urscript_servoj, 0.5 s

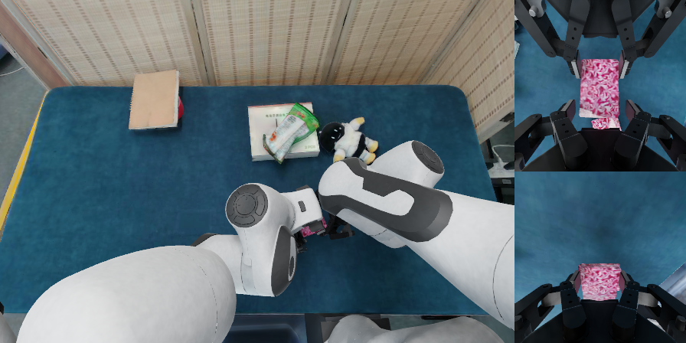R joints 22 -15 -21 -168 34 144 5, 299 -175 102, -9 41 -91, -97 -23 -1, 53. L joints -39 3 -18 -154 -51 172 26, 285 -118 105, 8 -34 -94, -98 -22 0, 70. Camera 131 -23 871, 37 -1 -93, -6 -100 -2
servoj([0.3821, -0.2689, -0.3632, -2.9362, 0.5919, 2.5148, 0.0807]) # right
rq_move(96) # right
servoj([-0.6724, 0.0471, -0.3170, -2.6809, -0.8978, 3.0058, 0.4468]) # left
rq_move(44) # left

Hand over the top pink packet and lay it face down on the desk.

servoj([0.2920, -0.1702, -0.4747, -2.8646, 0.5728, 2.4912, -0.0252]) # right
rq_move(140) # right
servoj([-0.6889, -0.0331, -0.3319, -2.7973, -1.2243, 3.0412, 0.6636]) # left
rq_move(35) # left
